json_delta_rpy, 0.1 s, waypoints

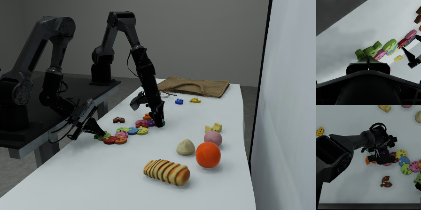R 185 -120 23, 76 22 -61, 21 80 56, 0. L 357 65 16, 25 5 -97, 19 -98 0, 67. Camera 627 -930 459, -25 91 -34, 96 27 0

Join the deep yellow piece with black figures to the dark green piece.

{"right": {"position": {"x": -2.4, "y": -0.9, "z": -3.7}, "rotation": {"roll": -0.4, "pitch": 1.5, "yaw": -0.9}}, "left": {"position": {"x": -0.4, "y": 0.9, "z": 14.5}, "rotation": {"roll": 0.1, "pitch": 0.0, "yaw": 0.0}}}
